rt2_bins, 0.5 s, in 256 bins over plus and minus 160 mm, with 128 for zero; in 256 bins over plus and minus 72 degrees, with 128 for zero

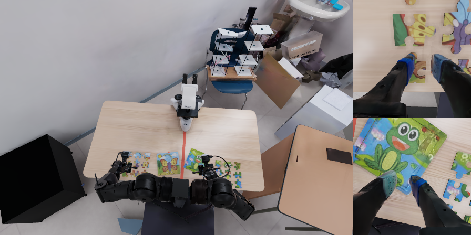R 197 -133 95, 49 11 -87, 23 -97 1, 20. L 170 360 34, 22 0 -98, -4 -100 -1, 20. Camera -101 25 1319, 46 3 -89, 7 -100 1

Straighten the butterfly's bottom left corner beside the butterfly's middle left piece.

0 128 128 128 128 128 128 197 144 38 153 127 122 113 146
